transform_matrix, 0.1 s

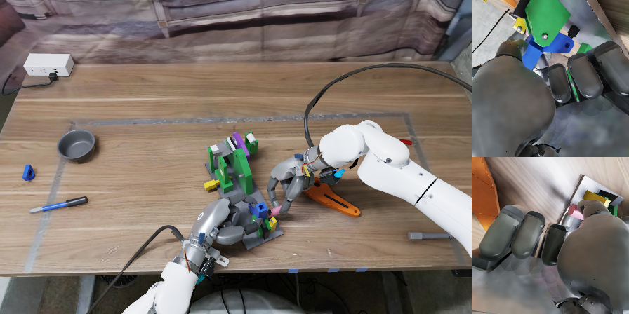R 447 -89 53, -57 11 -81, -81 -22 54, 12, tips -38 -151 233, -38 -174 233, -14 -141 137, 7 -140 130, 21 -146 122. L 422 -34 76, 16 -88 -46, 98 18 -1, 20, tips -57 155 217, -58 185 218, -25 149 131, -6 151 126, 10 156 118. Camera 37 28 877, 57 -1 -82, -3 -100 0
right matrix: 0.119 -0.810 -0.575 0.447 -0.968 -0.223 0.115 -0.089 -0.221 0.543 -0.810 0.053; gripper: 0.012; thumb: -0.038 -0.151 0.233; index: -0.038 -0.174 0.233; middle: -0.014 -0.141 0.137; ring: 0.007 -0.140 0.130; little: 0.021 -0.146 0.122
left matrix: -0.096 0.983 0.158 0.422 0.448 0.184 -0.875 -0.034 -0.889 -0.013 -0.458 0.076; gripper: 0.020; thumb: -0.057 0.155 0.217; index: -0.058 0.185 0.218; middle: -0.025 0.149 0.131; ring: -0.006 0.151 0.126; little: 0.010 0.156 0.118

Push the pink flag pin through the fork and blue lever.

right matrix: 0.120 -0.809 -0.576 0.444 -0.967 -0.226 0.116 -0.081 -0.224 0.543 -0.809 0.053; gripper: 0.000; thumb: -0.038 -0.150 0.233
left matrix: -0.095 0.983 0.158 0.422 0.447 0.184 -0.875 -0.034 -0.889 -0.013 -0.457 0.076; gripper: 0.000; thumb: -0.057 0.155 0.218
